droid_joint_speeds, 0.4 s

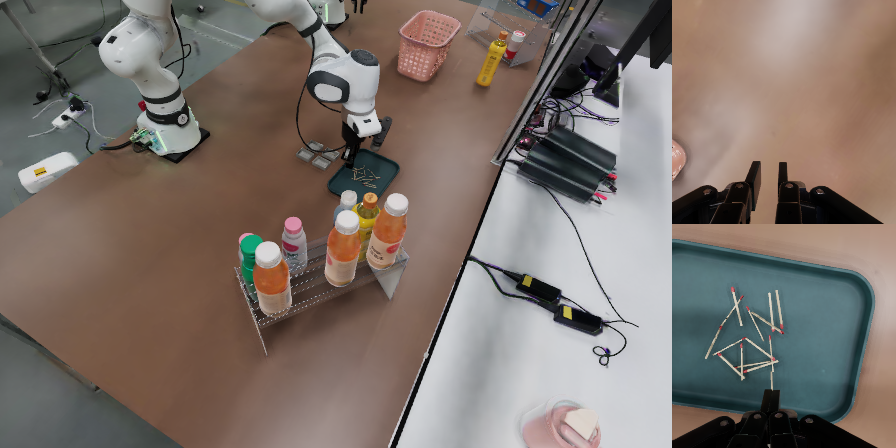R joints 12 27 3 -118 -4 144 11, 566 -362 65, -1 0 -100, 14 -99 0, 1. L joints -58 -9 4 -129 0 125 2, 320 124 292, 4 -7 -100, -80 -60 1, 18. Camera 888 -1139 884, -24 54 -81, 87 49 6

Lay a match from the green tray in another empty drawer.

[0.04, -0.01, -0.04, -0.01, 0.01, 0.01, 0.00, 1.00, 0.00, 0.00, 0.00, 0.00, 0.00, 0.00, 0.00, 0.80]
